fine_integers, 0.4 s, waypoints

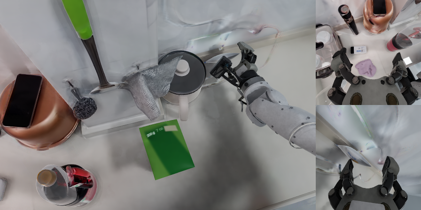R 655 -409 125, 97 -3 -22, 17 -56 81, 89. L 355 446 303, 74 -30 -60, -38 -93 -1, 121. Camera 234 -10 866, 38 -11 -92, -28 -96 0
65508,-40885,12513,18450,9468,14434,8948,35521,44613,30322,26167,-5222,13181,12060

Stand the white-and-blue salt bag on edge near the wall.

65952,-40897,13060,18483,9236,14636,8948,35521,44613,30321,26167,-5222,13181,12060
